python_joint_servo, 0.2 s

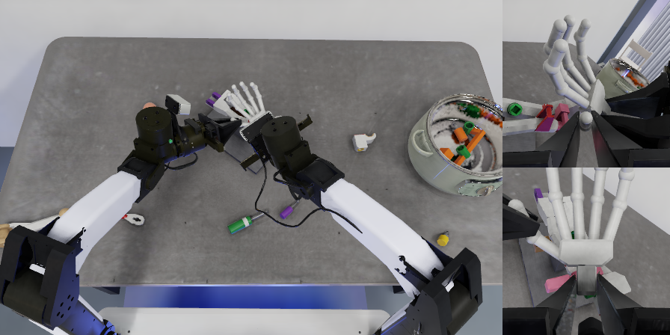R joints 39 96 80 -17 18 -11, 428 -40 222, 79 23 -57, 48 -82 32, 15. L joints -21 97 64 21 38 -21, 429 26 242, 50 -85 -20, -68 -52 51, 9. Camera -1 4 928, 43 -2 -90, 0 -100 2
right.servo_j([0.680, 1.679, 1.389, -0.302, 0.318, -0.197])
right.gripper.move(0.015)
left.servo_j([-0.374, 1.700, 1.124, 0.362, 0.655, -0.374])
left.gripper.move(0.009)

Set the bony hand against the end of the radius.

right.gripper.move(0.028)
left.servo_j([-0.373, 1.700, 1.125, 0.358, 0.656, -0.374])
left.gripper.move(0.000)
